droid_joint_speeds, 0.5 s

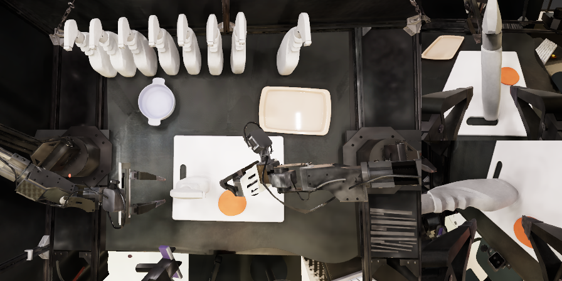R joints 5 -6 34 -4 16 81, -53 -23 165, -6 72 -69, 31 -64 -70, 57. L joints -41 -30 65 96 38 -117, -87 161 172, 1 -92 -40, -100 -2 1, 49. Camera 2 -16 856, 7 7 -100, 1 -100 -7

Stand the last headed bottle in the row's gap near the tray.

[0.19, 0.10, 0.05, -1.45, 0.04, 0.84, 0.00, 0.00, 0.00, 0.00, 0.00, 0.00, 0.00, 0.13]
